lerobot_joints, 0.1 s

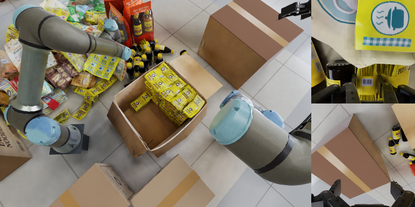R joints 46 -127 111 -96 -69 -41, 379 -537 619, 49 2 -87, -2 100 1, 88. L joints 58 -39 93 -149 -89 -13, 649 240 60, 8 -3 -100, 32 95 0, 36. Camera -163 5 1120, 36 -1 -93, -3 -100 -1
{"right_j1.pos": 45.8, "right_j2.pos": -126.7, "right_j3.pos": 110.9, "right_j4.pos": -96.2, "right_j5.pos": -69.5, "right_j6.pos": -40.6, "right_grip.pos": 100, "left_j1.pos": 57.8, "left_j2.pos": -39.1, "left_j3.pos": 93.0, "left_j4.pos": -149.4, "left_j5.pos": -89.4, "left_j6.pos": -12.5, "left_grip.pos": 41}

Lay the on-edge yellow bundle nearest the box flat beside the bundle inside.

{"right_j1.pos": 45.8, "right_j2.pos": -126.7, "right_j3.pos": 110.9, "right_j4.pos": -96.2, "right_j5.pos": -69.5, "right_j6.pos": -40.6, "right_grip.pos": 100, "left_j1.pos": 57.8, "left_j2.pos": -38.8, "left_j3.pos": 93.0, "left_j4.pos": -149.7, "left_j5.pos": -89.4, "left_j6.pos": -12.5, "left_grip.pos": 40}
